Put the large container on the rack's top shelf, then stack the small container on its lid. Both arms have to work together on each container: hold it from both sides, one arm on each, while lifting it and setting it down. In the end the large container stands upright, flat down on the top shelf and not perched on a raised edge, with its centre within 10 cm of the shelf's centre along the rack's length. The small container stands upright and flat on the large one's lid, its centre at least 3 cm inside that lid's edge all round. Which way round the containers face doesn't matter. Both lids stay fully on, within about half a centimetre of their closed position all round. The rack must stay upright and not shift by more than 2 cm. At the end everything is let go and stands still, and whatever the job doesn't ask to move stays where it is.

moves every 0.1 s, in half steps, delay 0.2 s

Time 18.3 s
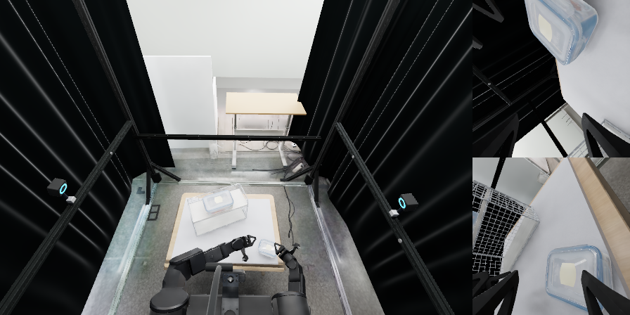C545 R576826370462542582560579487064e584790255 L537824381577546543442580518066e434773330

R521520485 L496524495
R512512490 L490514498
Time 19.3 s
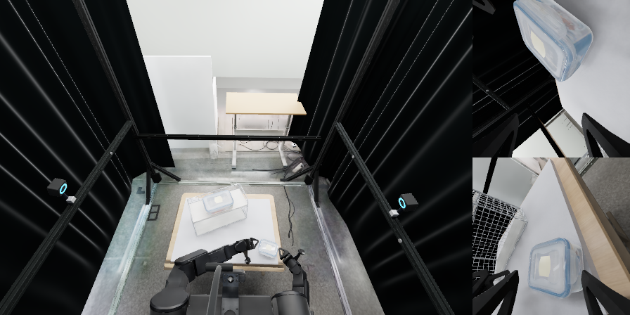C545 R582831366465544583559579483064e586789252 L540830379577548542441579518066e439774330

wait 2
R505518506500506500500 L502526512500506500500
R509536511500512500500 L504552520500512500500
R500552516498508501500 L499568530500502506500
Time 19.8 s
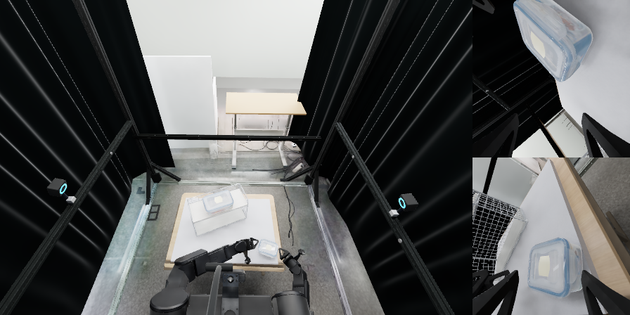C545 R582831366466544583559579483064e586789252 L540830379578547541442579519066e440774330

R491550526 L504556526498496504500
R478538532 L511540517
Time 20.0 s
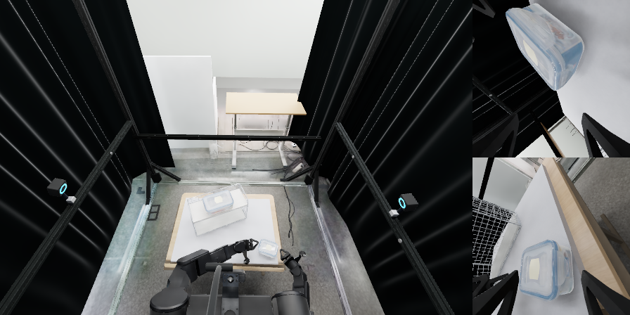C545 R585836365470545584559578480064e586789253 L541837380580547538443580521066e443774331

R471532527 L513532515
R456524522 L516524510
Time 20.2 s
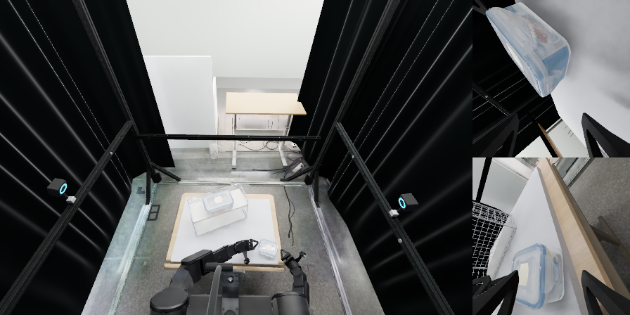C545 R587840367472544585559578479064e586790256 L541841382579547538443580520066e448775331

R447520524 L516520507
R435508526 L523512502
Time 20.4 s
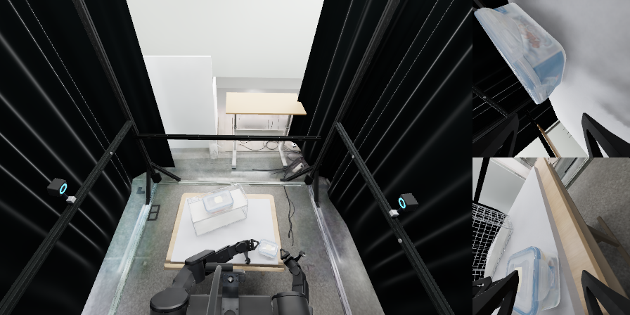C545 R586842368472545585559578479064e585790258 L543844382579548538443579520066e453775331

R432500529 L527506498
R434494527 L533500496
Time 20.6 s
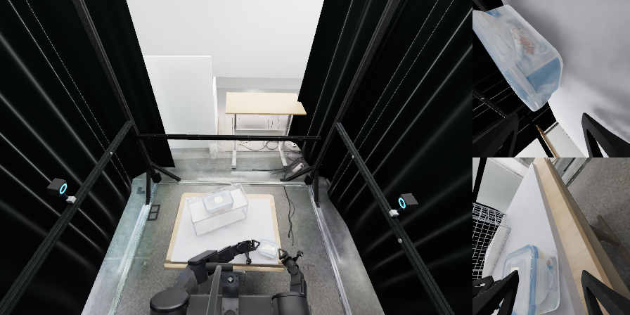C545 R584844370472545585559578478064e584791259 L545846382579548538442579520066e457775331

R432486529 L536494493
R432480531505496503500 L536492493
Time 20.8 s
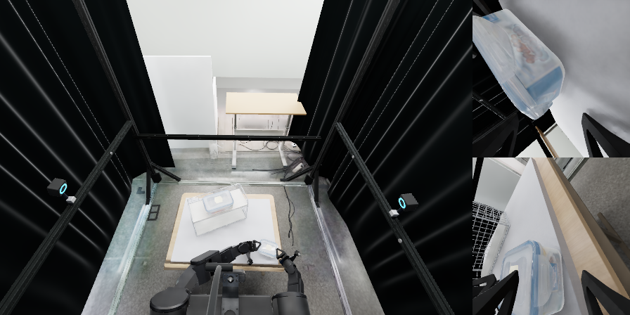C545 R580846370472546584559578477064e582792260 L547847382579549538442579519066e460775330

R434480533505496503500 L533490493
R451486529505496503492 L518498500501500502492
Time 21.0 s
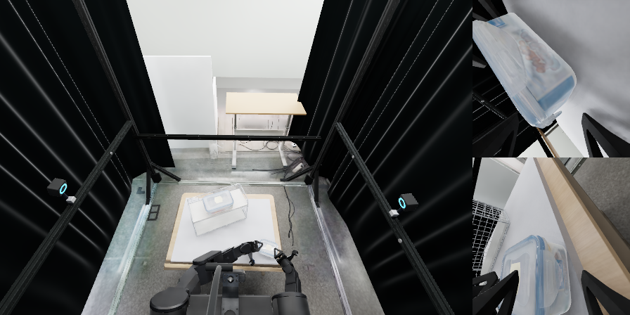C545 R577846371472547584559578476064e580793260 L550847381579548538442579520066e463774330

R470490523507496502492 L504504505501502502492
R481494518504498502485 L492506509501500502485
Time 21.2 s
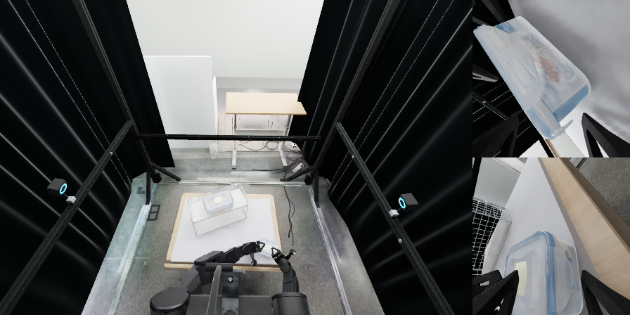C545 R573846372472547584558578476062e578793261 L553846380579548538442579520063e465774330

R485498513501498502485 L492502509500500500485
R486496512503496500485 L498498507500500500485
